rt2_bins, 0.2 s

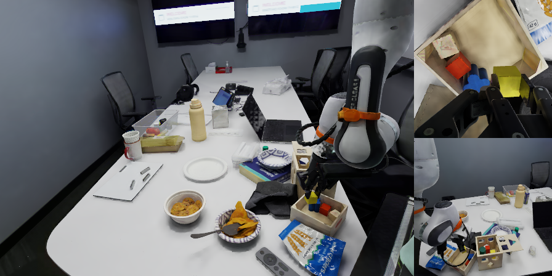R 311 -113 102, 14 2 -99, 65 75 11, 29. Camera 86 544 626, 67 -62 -42, -71 -70 -8

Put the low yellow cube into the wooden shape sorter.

0 135 119 142 127 128 155 253
